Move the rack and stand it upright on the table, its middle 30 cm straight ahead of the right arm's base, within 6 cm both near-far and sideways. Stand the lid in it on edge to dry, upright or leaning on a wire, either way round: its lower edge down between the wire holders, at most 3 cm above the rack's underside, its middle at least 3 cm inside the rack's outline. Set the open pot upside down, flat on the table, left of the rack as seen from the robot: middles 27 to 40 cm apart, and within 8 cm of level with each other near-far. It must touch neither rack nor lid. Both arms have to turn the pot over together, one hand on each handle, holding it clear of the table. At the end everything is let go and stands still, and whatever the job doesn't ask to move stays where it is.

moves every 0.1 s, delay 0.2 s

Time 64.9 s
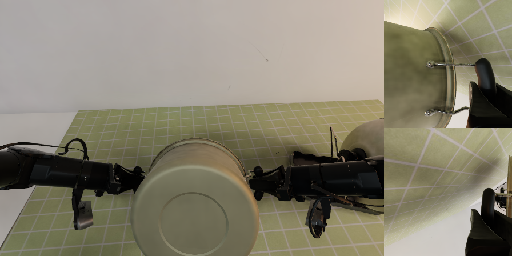C549 R533603294423560524439444444017 L468604297578561513444559557018

R507518486466523508490 L510505513483489494490
R507520486466523508490 L510507513483489495490
R505513491474519507490 L507499513489490495490
R505513492476517506490 L507498513490491495490
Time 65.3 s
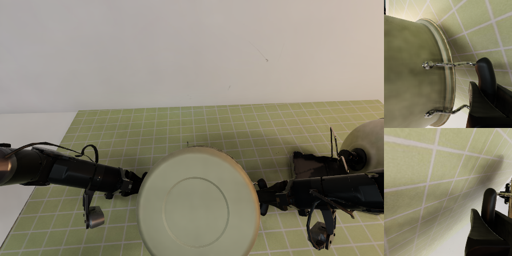C549 R535609289426564521433434466017 L470611297577564507440567543018

R506513493477517506490 L508497513491491495490
R507514492476517505490 L509498513490491495490
R506510494481515505490 L507492513493492495490
R505508495483514505490 L507490513494493495490
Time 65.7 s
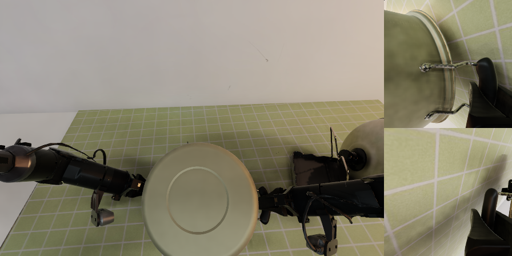C549 R536613286428567517431430484017 L472617296575566502437571532018

R505508495483514504490 L507489513495493495490
R506509495483514504490 L507490513495492494490
R506509495483514504490 L507491513495492494490
R506511493483513503490 L508493512494493495490
